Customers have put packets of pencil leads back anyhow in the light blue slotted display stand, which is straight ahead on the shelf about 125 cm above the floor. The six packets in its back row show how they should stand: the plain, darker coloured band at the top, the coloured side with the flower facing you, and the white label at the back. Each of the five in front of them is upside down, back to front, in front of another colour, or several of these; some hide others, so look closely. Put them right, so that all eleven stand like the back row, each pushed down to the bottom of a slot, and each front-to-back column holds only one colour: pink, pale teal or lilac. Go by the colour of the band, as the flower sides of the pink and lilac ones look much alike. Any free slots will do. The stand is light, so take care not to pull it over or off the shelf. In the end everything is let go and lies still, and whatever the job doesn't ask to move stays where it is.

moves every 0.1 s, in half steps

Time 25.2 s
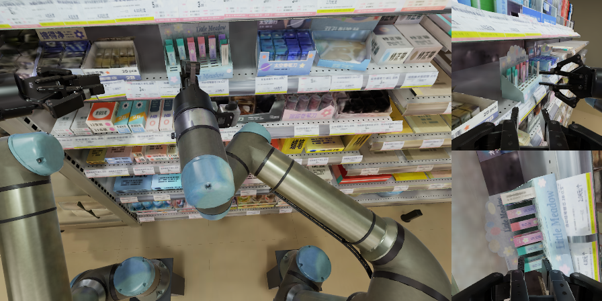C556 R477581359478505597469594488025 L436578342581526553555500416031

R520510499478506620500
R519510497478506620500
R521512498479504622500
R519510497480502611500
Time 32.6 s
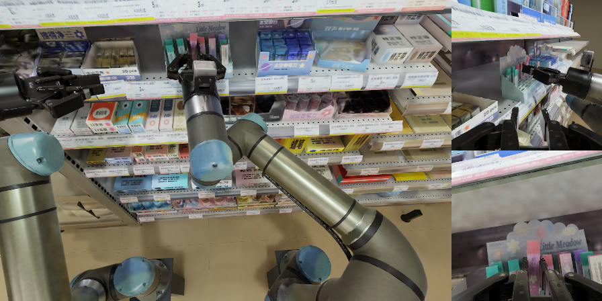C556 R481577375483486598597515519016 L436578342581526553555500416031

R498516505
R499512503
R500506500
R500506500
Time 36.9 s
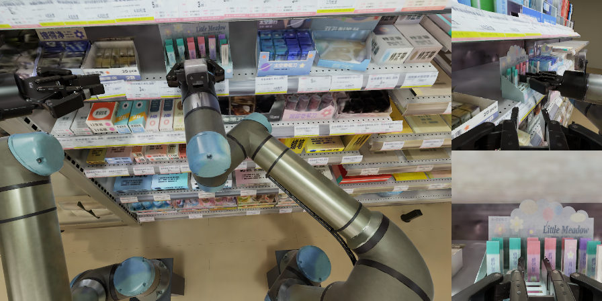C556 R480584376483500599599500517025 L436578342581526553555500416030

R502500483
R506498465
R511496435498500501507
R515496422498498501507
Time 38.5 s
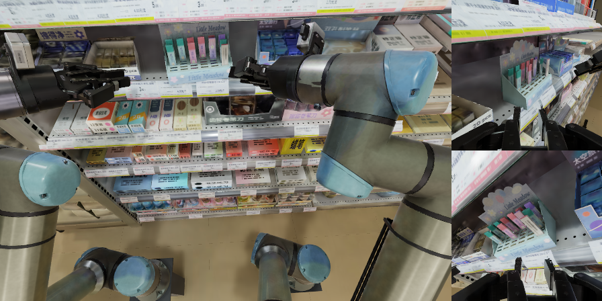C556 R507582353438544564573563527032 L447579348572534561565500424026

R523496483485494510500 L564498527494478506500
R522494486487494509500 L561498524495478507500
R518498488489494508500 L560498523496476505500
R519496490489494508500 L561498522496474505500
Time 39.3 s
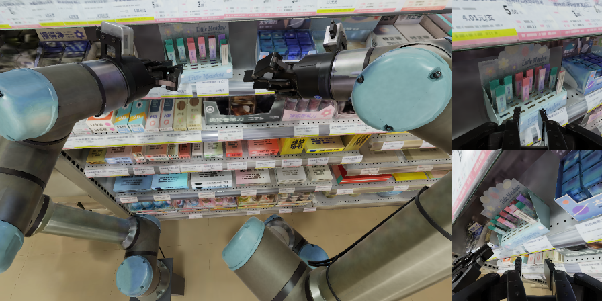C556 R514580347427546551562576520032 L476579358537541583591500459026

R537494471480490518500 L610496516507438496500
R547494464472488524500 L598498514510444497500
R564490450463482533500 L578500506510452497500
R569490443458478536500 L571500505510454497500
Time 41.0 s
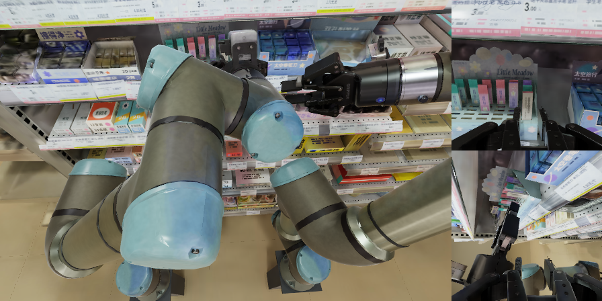C556 R530578334410536524537593500032 L503579366485531594599500516025

L491498539
L492500532
L492500527
L492500527
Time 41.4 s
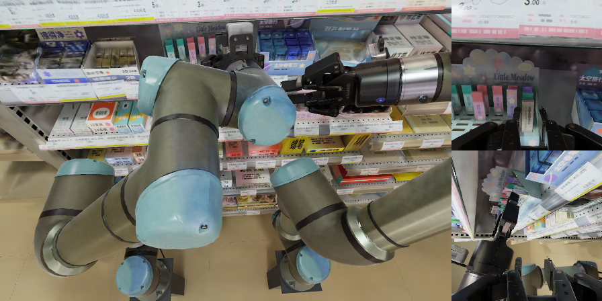C556 R530578334410536524537593500032 L501579372485531594599500516025

L493498524
L495498521
L495498512
L496500505
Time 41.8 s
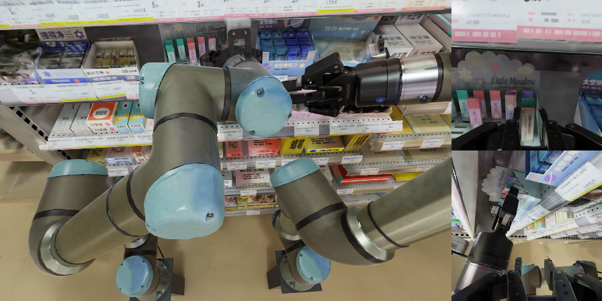C556 R530578334410536524537593500032 L501579375485531594599500516025

L497500499500500500475
L497500499500500500475
L498498501500500500476
L500498500500500500485
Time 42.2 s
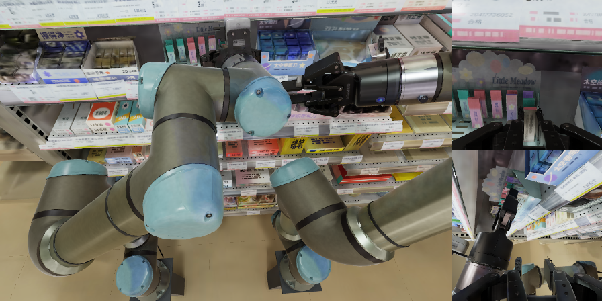C556 R530578334410536524537593500032 L501579375485531594599500516016

L500498500500500500485
L500500500500500500485
hold
hold
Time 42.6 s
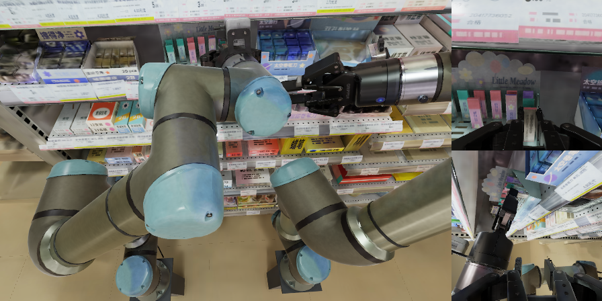C556 R530578334410536524537593500032 L501579375485531594599500516016

hold
hold
L498486501
L498474501
L500464500
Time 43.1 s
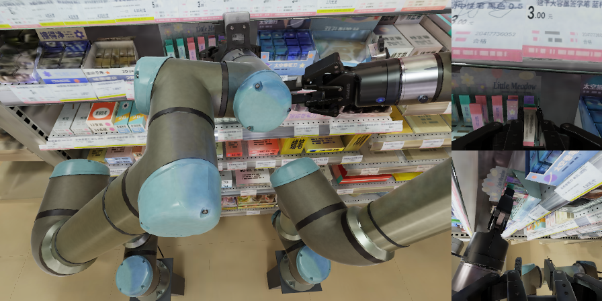C556 R530578334410536524537593500032 L500576375485531594599500516016

L502466499
L505474484
L506486469
L509498452499516512490
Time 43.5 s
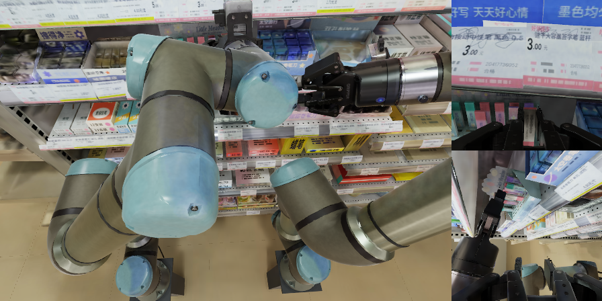C556 R530578334410536524537593500032 L501572372485530594599501515016

L505506450501532522490
L502508456503546532490
L494506467505546531490
L496506475508546532490
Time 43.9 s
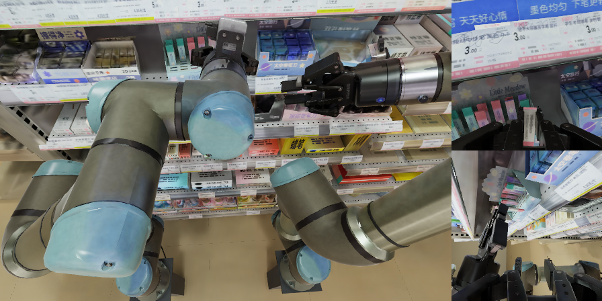C556 R530578334410536524537593500032 L501573364505528596598518490016

L494506476509546529490
R485498501 L496506475511546530490
R468498503 L495508473513544529490
R438500508 L496508471519548531490
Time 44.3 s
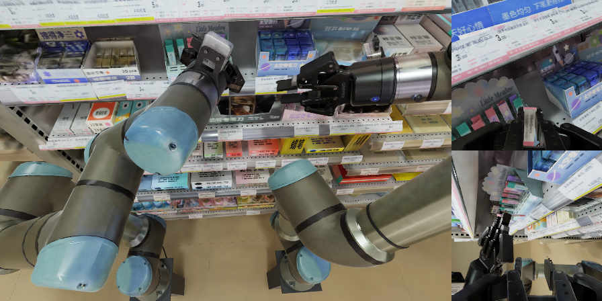C556 R526578334410536524537593500032 L500574360527524593586537465016

R419500509 L495510469521552532490
R396500510 L493510465529560534490
R388498512 L493512461537564535490
R403500509 L494510458546566532490
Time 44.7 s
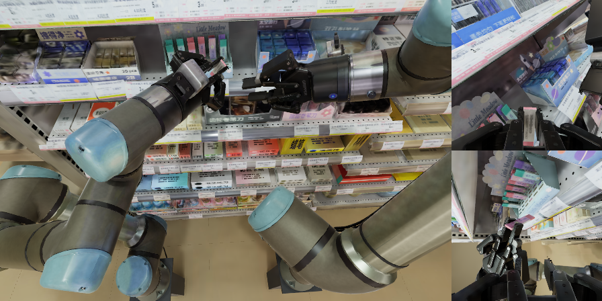C556 R511578336410536524537593500032 L499576354552517584564558449016

R422498507 L490510456553568528490
R454500504 L492510459553562519490
R469500501 L491510462549554515490
R488500499 L494508467545546508490
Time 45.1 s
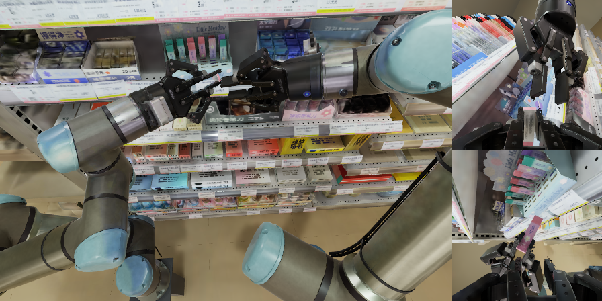C556 R500578337410536524537593500032 L498577346582501558531583454016

R493500499 L493508470545542503490
L493510470546542498490
L493512465549544494490
L493512461554546487490
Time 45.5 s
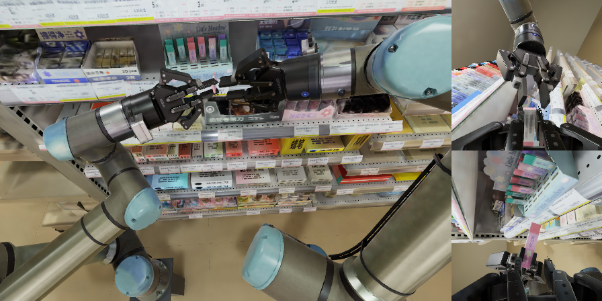C556 R500578337410536524537593500032 L496578339594486531523594474016

L492514459558548481490
L490514464551542477490
L490512469542536477490
L493508479526524481490
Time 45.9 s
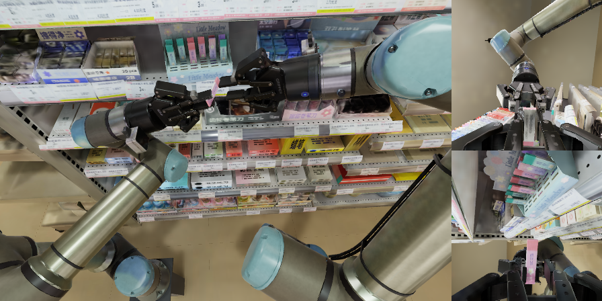C556 R500578337410536524537593500032 L494580333595469502531595495016

L496506484518516486490
L498502492506506494490
hold
hold
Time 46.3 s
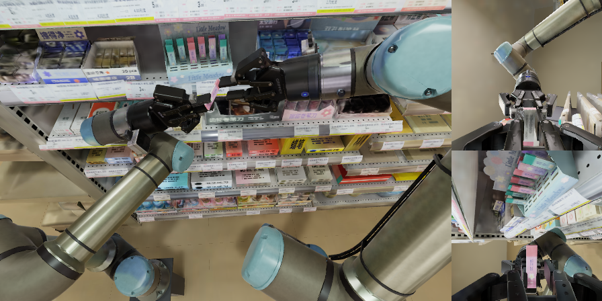C556 R500578337410536524537593500032 L494580331593464494536593499016

hold
hold
R494502501500498500493
R485504501500498500493
R480506501500498500493
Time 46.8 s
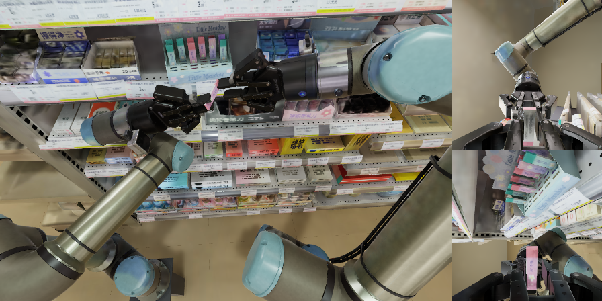C556 R498579337410536524537593500025 L494580331593464493536593499016

R482504500
R486504503
R486504503
R486506503
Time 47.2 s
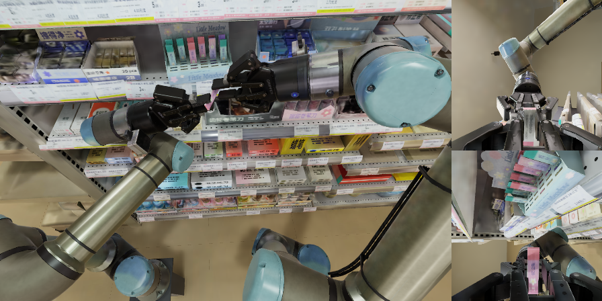C556 R495579338410536524537593500025 L494580331593464494536593499016

R488504502
R489504501
R491502500
R494502501
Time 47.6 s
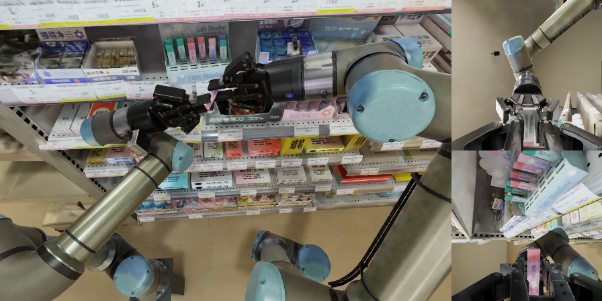C556 R494580338410536523537593500025 L494580331593464494536593499016

hold
R500500500500500500475
R502500499500500500475
R502500499500500500476
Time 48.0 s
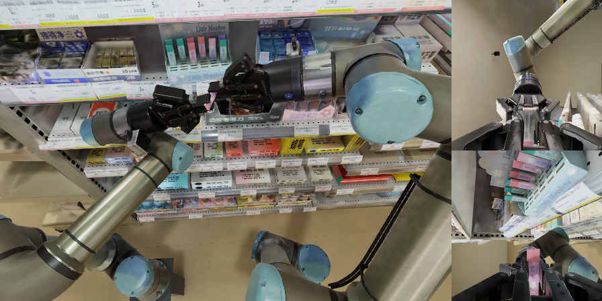C556 R493580338409536523537593500016 L494580331593464493536593499016

R500500500500500500485
R498500501500500500485
R498500501500500500485
hold
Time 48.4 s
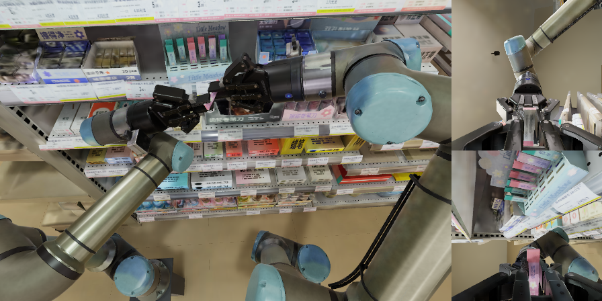C556 R493580338410536523537593500016 L494580331593464494536593499016

hold
hold
R500500500 L500502500500500500515
R502498499 L500502500500502500515
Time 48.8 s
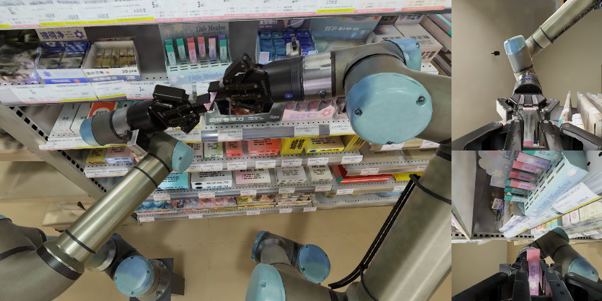C556 R493580338409535523536593500016 L494580331593464494536593499020

R500500500 L500502500500502500515
L501500502500500500507
R507498501 L486506503
R513494495 L468512503
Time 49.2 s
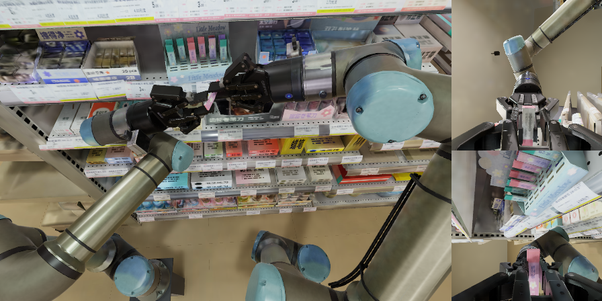C556 R494580338409535523536593500016 L492581332593464494536593500031

R518492500510504497490 L443514508481500508500
R515492503516508496490 L432510513464498517500
R504494512526512493490 L421500517433492527500
R494498514528514494490 L420494520417488531500
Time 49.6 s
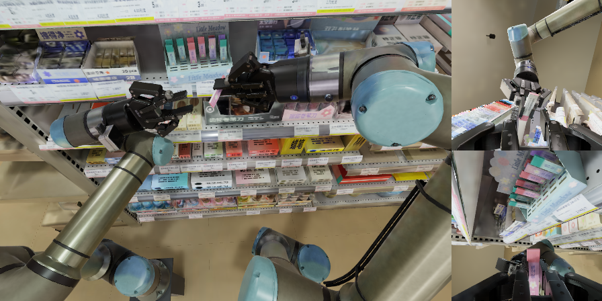C556 R496579339411535530539592506016 L482583334596472502528594482031

R487502514528514492490 L420490520405482526500
R490500510526512493490 L424488520409478521500
R490500510523510492490 L425488517410474514500
R490502510523512492490 L426488519410470509500
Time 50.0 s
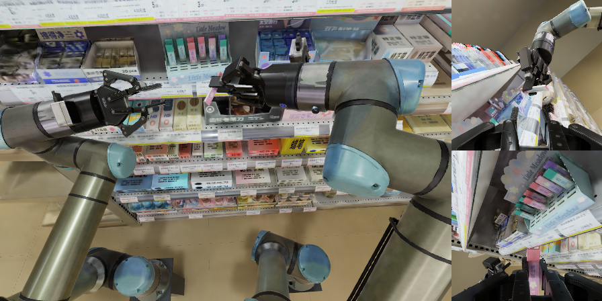C556 R494579342416533544545587520016 L467581338596497528522567429031

R489502513524514490490 L424488520408464501500
R489502513525514487490 L424488520407458500500
R487500518531518481490 L430488517414458496500
R484502522538522478490 L438488515424460493500
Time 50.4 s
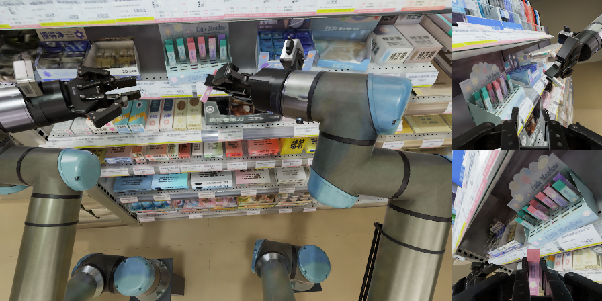C556 R492579344425531558555578530016 L454579342587518547543521412031

R483502527541524471490 L456490512448468491500
R483502527540526469490 L468492508464476492500
R480502526538526464490 L486494503485490497500
R480502526538528461490 L494494501492496498500
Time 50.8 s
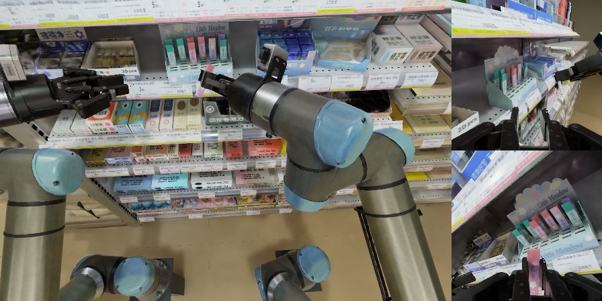C556 R489579349442527577574556536016 L448579343581526553555500416031

R477504530535532452490 L501496502
R477500530537534446490
R477500530533536442490
R479500529530534441490
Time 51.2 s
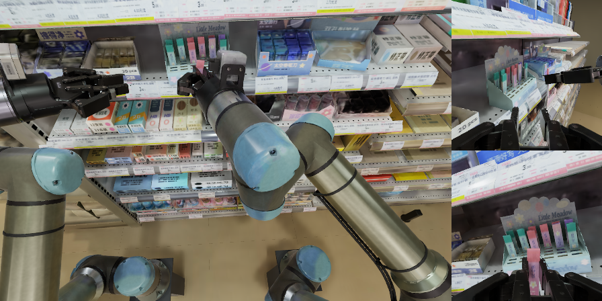C556 R485580354465524590592525529016 L448578343581526553555500417031

R483500523520528453490
R487500518513520466490
R494500510505510484490
R497498504501504493490
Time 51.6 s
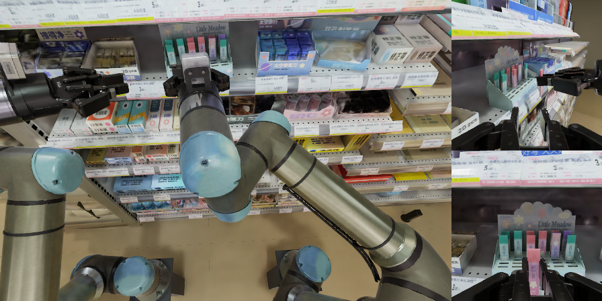C556 R483580357484521596599500516016 L448578343581526553555500416031

hold
hold
hold
hold
R497492515502500504490
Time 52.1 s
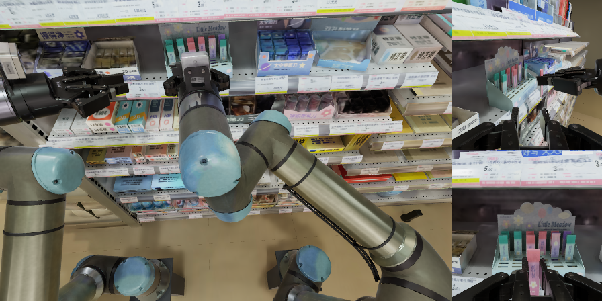C556 R483579357484521596599500516016 L448578343581526553555500416031

R495484532503500505490
R493476556499500512490
R495474566495500516490
R497486563487500518490
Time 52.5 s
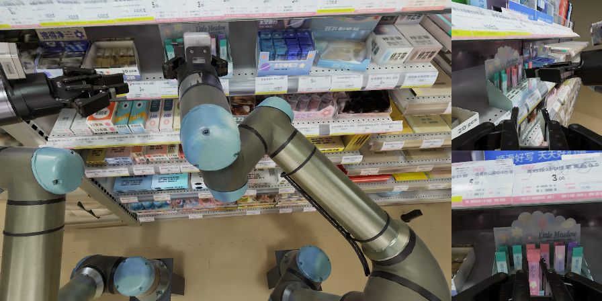C556 R482575367482521596598508517016 L448578343581526553555500416031

R499498550482502517490
R500510530485502510490
R500514518492502506490
R501514506
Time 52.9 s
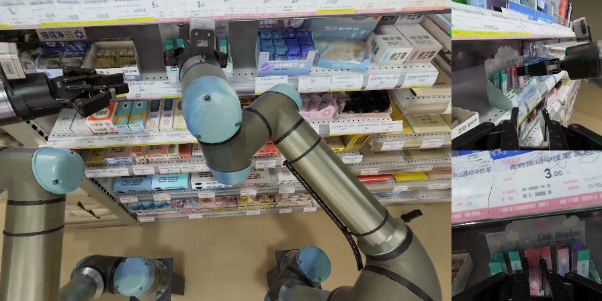C556 R481577372481527594598515515016 L448578343581526553555500416031

R502510504
R501506502
R501506502
R501504502
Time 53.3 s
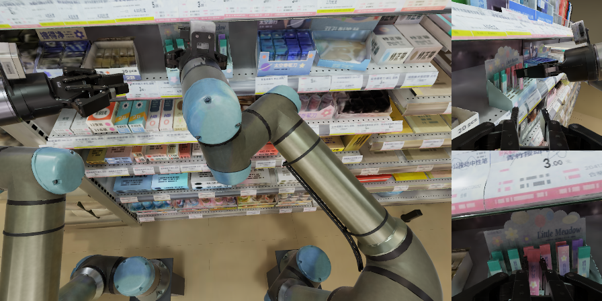C556 R481578372481528594598516515016 L448578343581526553555500416031

R502502504
R502500504
R503502505
R502502504
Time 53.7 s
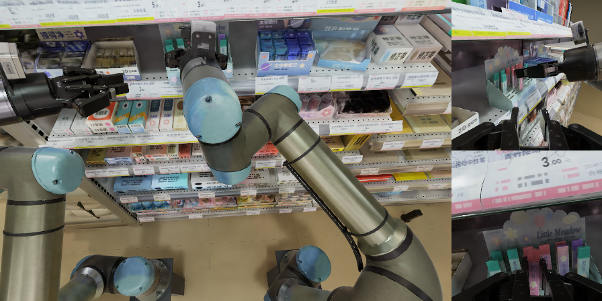C556 R481578373481528594598516515016 L448578343581526553555500416031

R504502503
R504500500
R504500500
R501502497503500494490
